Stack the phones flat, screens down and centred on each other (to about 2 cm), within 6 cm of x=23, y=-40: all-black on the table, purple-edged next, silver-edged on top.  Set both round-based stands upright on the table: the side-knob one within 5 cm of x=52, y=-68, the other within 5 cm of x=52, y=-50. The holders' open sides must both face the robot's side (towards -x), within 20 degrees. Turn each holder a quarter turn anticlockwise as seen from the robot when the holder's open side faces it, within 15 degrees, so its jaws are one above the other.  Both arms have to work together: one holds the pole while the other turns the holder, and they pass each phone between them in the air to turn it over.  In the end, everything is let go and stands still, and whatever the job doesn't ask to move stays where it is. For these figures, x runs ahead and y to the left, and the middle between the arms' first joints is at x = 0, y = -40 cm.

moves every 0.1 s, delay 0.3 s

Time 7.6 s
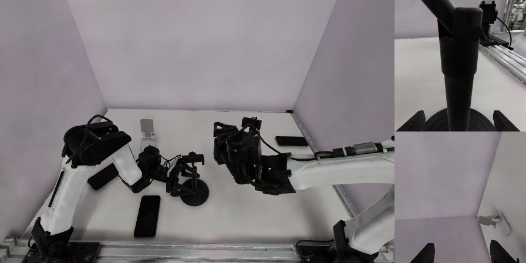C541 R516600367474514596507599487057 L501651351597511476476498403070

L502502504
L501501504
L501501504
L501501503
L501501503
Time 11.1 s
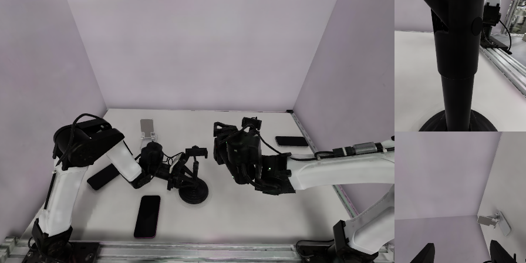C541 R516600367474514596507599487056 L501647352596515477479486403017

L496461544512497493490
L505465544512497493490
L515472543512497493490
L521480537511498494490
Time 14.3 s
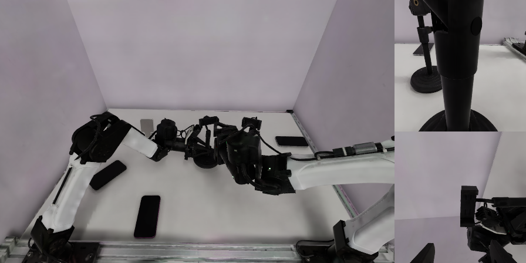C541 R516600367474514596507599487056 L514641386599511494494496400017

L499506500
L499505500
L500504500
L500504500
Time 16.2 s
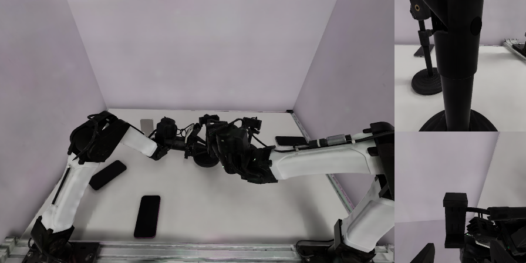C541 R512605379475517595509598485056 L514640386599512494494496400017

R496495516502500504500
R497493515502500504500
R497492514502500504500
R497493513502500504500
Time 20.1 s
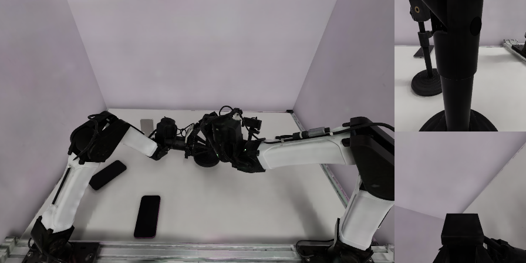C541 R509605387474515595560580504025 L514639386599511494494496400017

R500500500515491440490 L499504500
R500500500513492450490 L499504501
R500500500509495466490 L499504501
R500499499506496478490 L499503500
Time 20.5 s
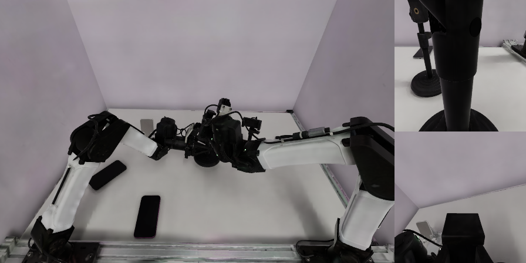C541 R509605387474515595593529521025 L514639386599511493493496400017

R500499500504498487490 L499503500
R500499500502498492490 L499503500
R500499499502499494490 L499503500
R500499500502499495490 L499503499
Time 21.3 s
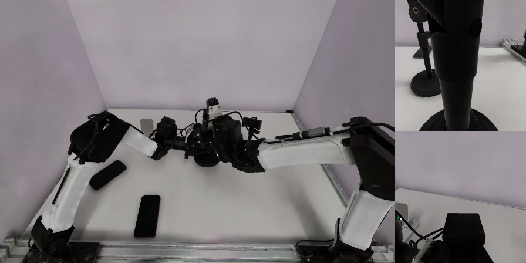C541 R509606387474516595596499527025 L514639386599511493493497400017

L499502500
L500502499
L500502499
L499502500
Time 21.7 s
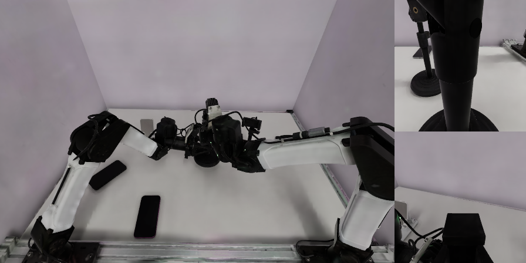C541 R509606387474516595596498527025 L514640386599511493493497400017

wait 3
R500498500
R500497500
R500497500
R500497500
R500497500
R500497500
R500497500
R500497500
R500497500 L500500499499500500540
R500497500 L500500499499500500540
R500496500 L500500499499500500540
R500494501 L500499499500501500515
R501493501502501503490 L500499499500501499510
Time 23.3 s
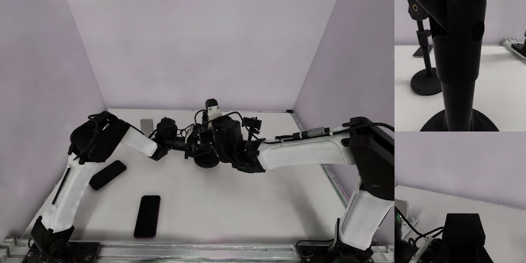C541 R508607387473518595596497528025 L514640386599512494494496400055

R501493502502501503490
R500493501502501502490
R500493501502501502490
R500493501502501502490
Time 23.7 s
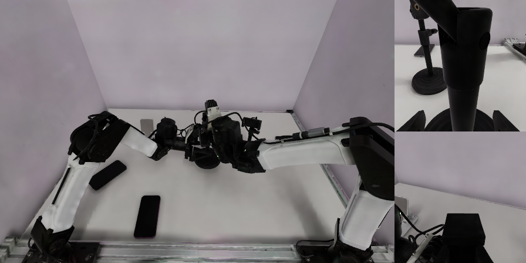C541 R508607387473518595596496528025 L514640386599512494495497400069

R501493501502501502490
R501494501
R501496501
R501497501
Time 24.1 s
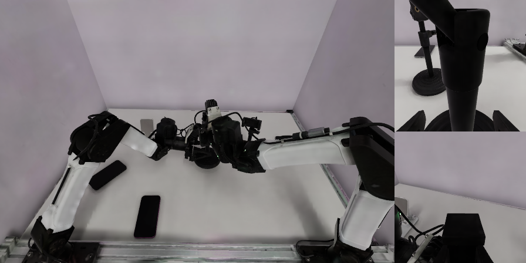C541 R508607387473517595596497528025 L514640386599511494494497400069

L497499500
L493496501
L488491501
L483486501
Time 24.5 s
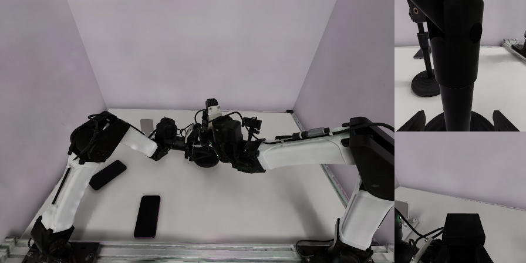C541 R509606387473516595596498527025 L514639386599511493493497400069

L475474504
L469462507
L464454508502499499500
L462453506
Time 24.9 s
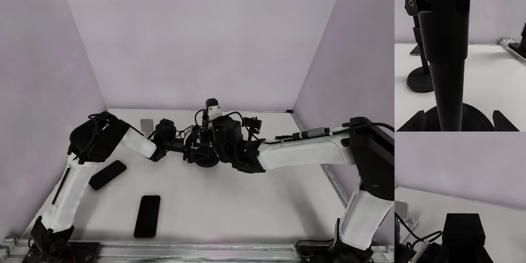C541 R509606387473516595596498527025 L511641384599512492492494400069

L465462503
R502497507500501500490 L461477497498497507500
R504495513500502500490 L457490493496495513500
R504495515 L462497492495494514500
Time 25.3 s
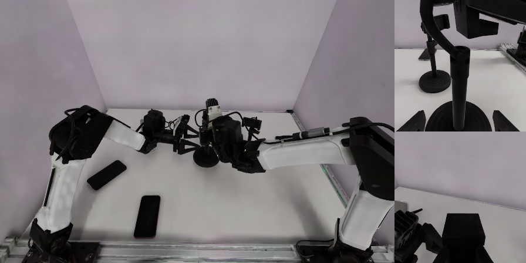C541 R509606387473516595596498527025 L501628387599510494494496400069

R509492527500505499490 L461502492495493516500
R511494535499506498490 L459511491493491519500
R508499531498504497490 L466517492492492518500
R509505535497505496490 L463517492492491519500
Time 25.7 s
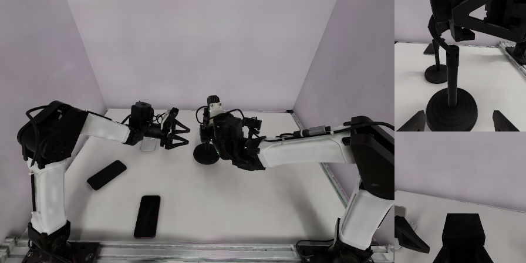C541 R510602390476514596597500525025 L490623386598519498499493400069

R509510536496505494490 L462515491493490519500
R506512534496504494490 L464514491493491518500
R509516538496505494490 L460512490493491519500
R511519540496506494490 L459512489493491520500
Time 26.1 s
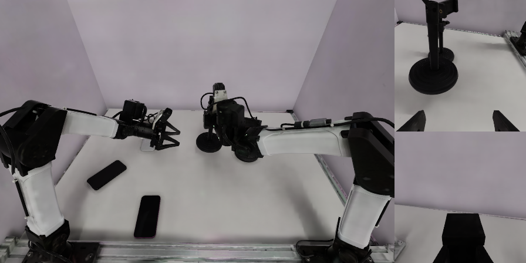C541 R514597401483511598599502516025 L481626384594534503508485401069

R508521536496505495490 L462512489493492518500
R509524538497505495490 L457511488493491520500
R511527538497505495490 L454511487493490521500
R508523530497503496490 L461509489494492518500
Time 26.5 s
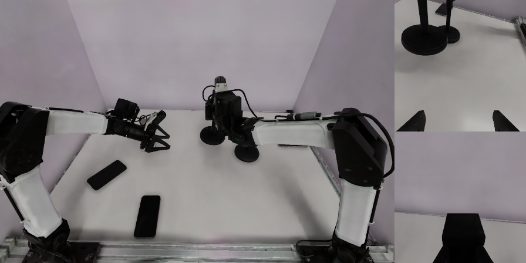C541 R518598413492512599600501508025 L471629381587548508520481404069

R506527523497502497490 L459509488493492519500
R504529516498501498490 L456510486492491521500
R498523511 L463508488494493518500
R497525508 L459504488494492519500
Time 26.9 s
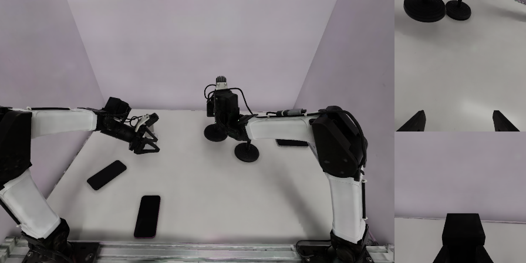C541 R523604422499514599600498502025 L460631379578562512531479407069

R498526506 L456503488494492520500
R499521505 L463502490495494517500
R500524504 L458501490495493518500
R501529503498498498490 L456501489494492520500
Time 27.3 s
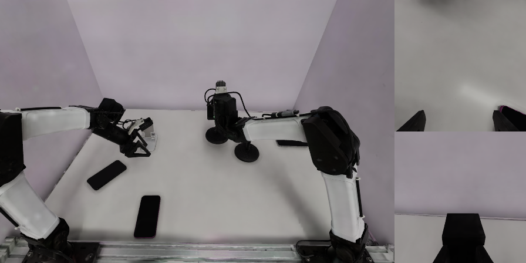C541 R522609424499514599600497501025 L450635376565575512543477413069

R501528503497498497490 L463499490496494517500
R501529503497498497490 L459499490495493519500
R500527503497498497490 L456500488494492520500
R500524502498498498490 L462499490495494517500
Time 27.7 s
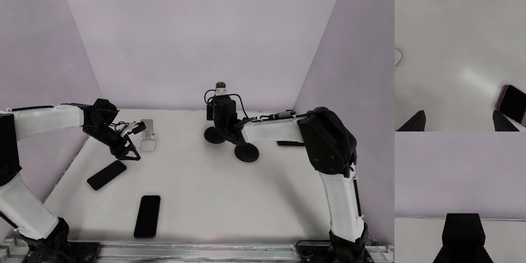C541 R522610424499513599600499501025 L440638374552585512554479418069

R500524502497498498490 L457499488494493519500
R500523502497498497490 L455499487493492520500
R500522502497498497490 L462497489494493517500
R500522502497498497490 L459497488494492518500
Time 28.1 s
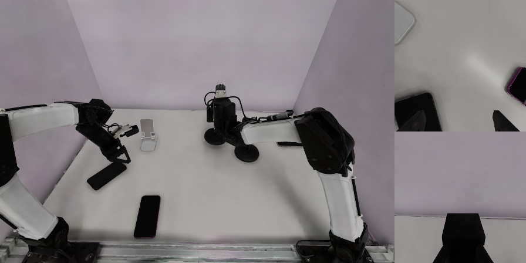C541 R522612424499513599600499501025 L430640371538592510562483423069

R500522502497498497490 L460498487493492518500
R500522502497498497490 L461497488493492517500
R500522502497498497490 L463496488493493516500
R500520501497498497490 L468496489494494515500
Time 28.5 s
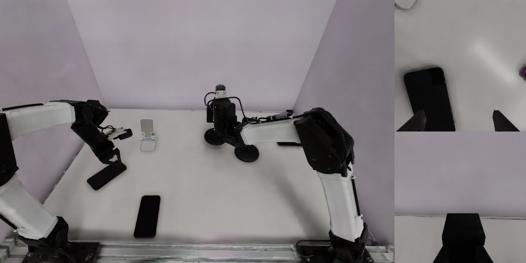C541 R522612424499512599600499501025 L421642369523597507569489428069

R500514501498499498490 L471497489494494513500
R500504500 L475497490494495511500
L477497491495495510500
L480497491495496509500
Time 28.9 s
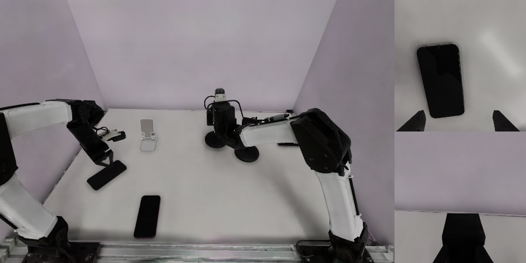C541 R522618425498515599600496502025 L413642368511599505574495433069

L481498491495496508500
L482498491494496508500
L482498491494496508500
L485498491494497507500
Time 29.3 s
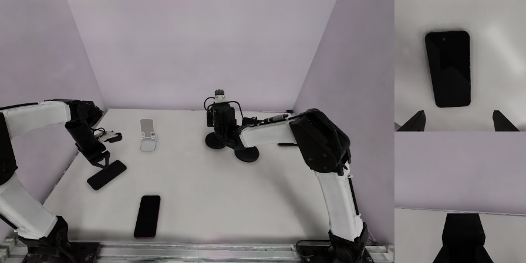C541 R522618425498515599600496503025 L409642367504600504576499436069

L487498492494498505500
L490498492495499504500
L491498493495499503500
L492498493495499503500
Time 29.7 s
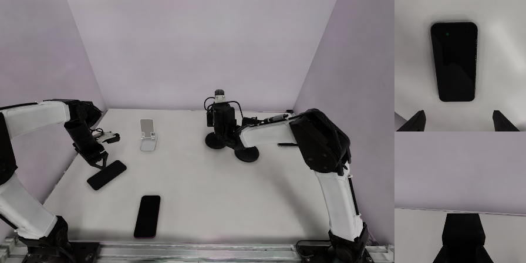C541 R522618425498515599600496503025 L407642367501600503578501437069

L492498493495499503500
L494498494496499503500
L496498495497500502500
L498499496
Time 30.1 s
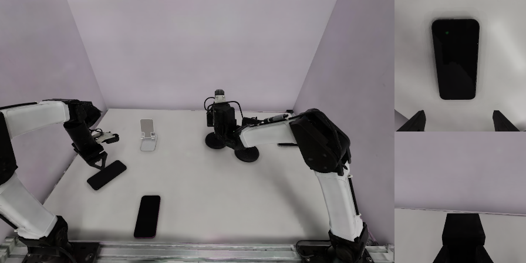C541 R522618425498515599600496503025 L406642366500600501578501438069

L499500498
hold
hold
hold
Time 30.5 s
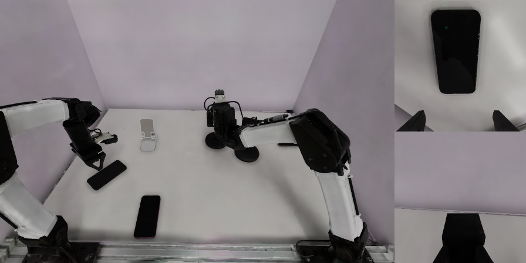C541 R522618425498515599600496503025 L405642365498600498579500438069

R500499500500500500540 L501508502501500500524
R500499500500500500540 L500515504501500500524
R500501500499500500540 L500529505501499500515
R500507499497500497522 L500543505
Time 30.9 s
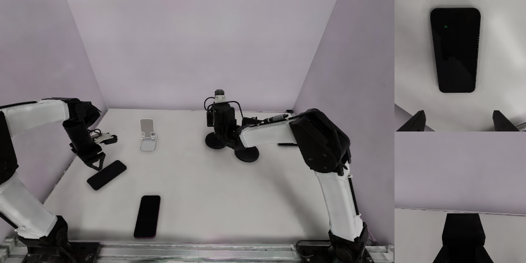C541 R522617425498514599600497502034 L405642364498600498579500438078

R501509499496500496517 L500547503
R501509499496500497507 L500544505
R501508495496500497500 L500535507503499500500
R501505491496500497500 L500530507504499500500
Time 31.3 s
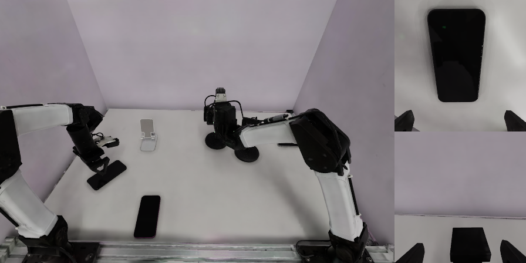C541 R522615425498511599600500502084 L405651365498600496579499438093

R500500485497500498500 L500525505503499500500
R500496479 L500522502
R501497474 L500517501
R499501471 L499513499
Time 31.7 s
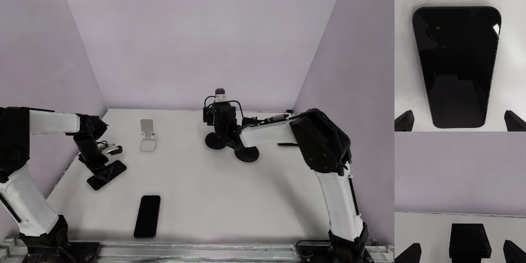C541 R523615424499513599600498501084 L405661367498600497579500438093

R497505473497499498500 L499510498
R498509478497500498500 L500509496
R499510482497500498500 L500509495
R500512484497500498500 L500509494
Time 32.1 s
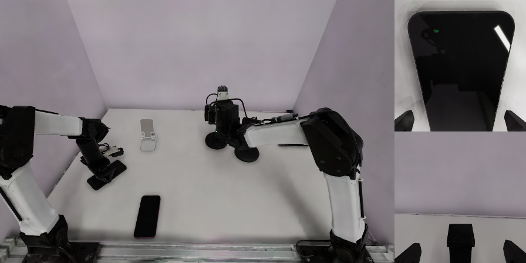C541 R523610418499512599600498502084 L405663368498600498579501438093

R500511484497500498500 L500508494
R499510484497500499500 L500508494
R498508484497499499500 L500508494
R498509486497499499500 L500508494
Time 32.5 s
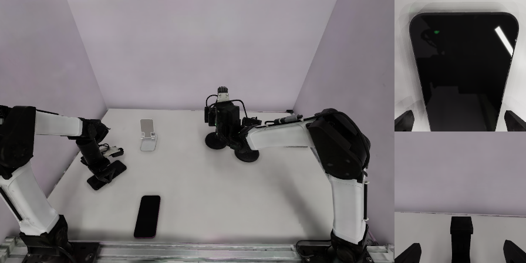C541 R523609415499512599600497501084 L405663368498600499579501438093

R499512489497499499500 L500506495
R499514491497500499500 L500503498
R499516493496500499500
R498515493497500499500
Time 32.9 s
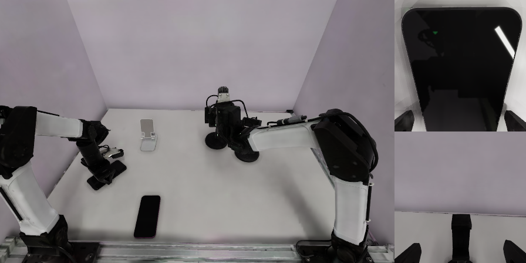C541 R523607412499511599600497502084 L405665366498600498579500439093

R498515493497499499500
R498513494497499499500
R499509496
R499503499
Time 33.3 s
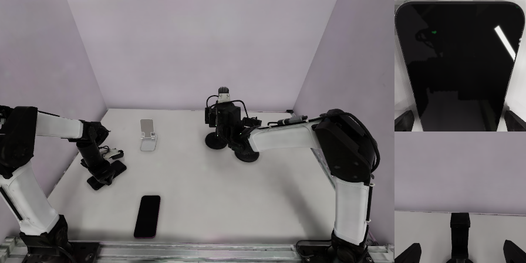C541 R523609411499513599600497501084 L405665367498600498579501439093

hold
hold
hold
R498500498499498501510 L500500499500500500464
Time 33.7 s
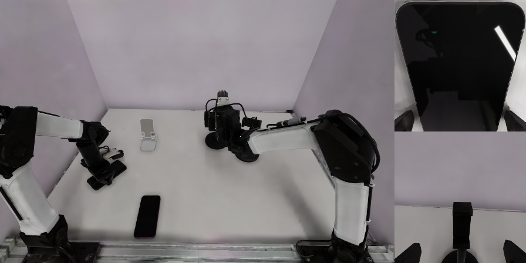C541 R523611410499515599600497502084 L405665367498600498579501439093

R497500496498496502510 L500500499500500500464
R495499492496492505507 L500500499500500500478
R492498489494488508500 L500500499500500500487
R489497487493485510500 L500500499499500500487
